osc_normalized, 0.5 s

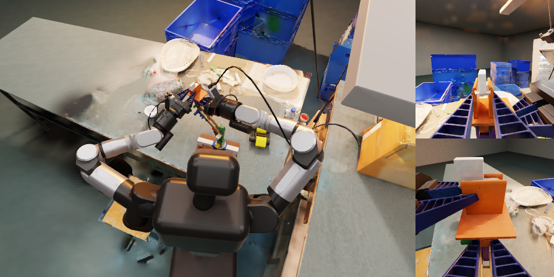R 520 57 360, 55 77 -33, 82 -57 2, 16. L 526 95 419, 80 -54 26, -57 -82 3, 28. Camera -172 -22 1221, 49 3 -87, 8 -100 1

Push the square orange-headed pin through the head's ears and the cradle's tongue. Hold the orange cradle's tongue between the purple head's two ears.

[0.002, -0.001, 0.000, 0.000, 0.000, 0.000, 1.00, -0.002, 0.001, 0.003, 0.002, -0.001, 0.004, 0.11]
